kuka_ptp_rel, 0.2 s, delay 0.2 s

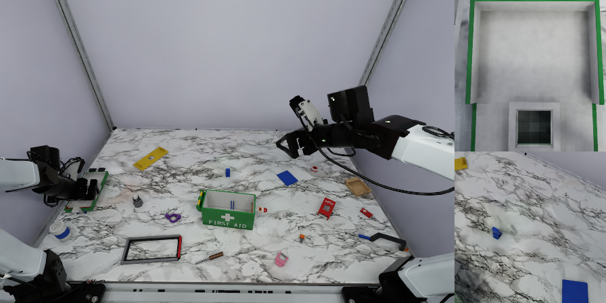R joints 31 75 66 -26 -6 -3, 336 -187 264, 66 50 -56, 60 -80 -1, 95. L joints 20 84 37 -13 7 12, 308 490 35, 50 6 -86, 10 -99 0, 95. Camera -175 -1 643, 76 0 -65, 1 -100 1

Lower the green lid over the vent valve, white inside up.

; hold
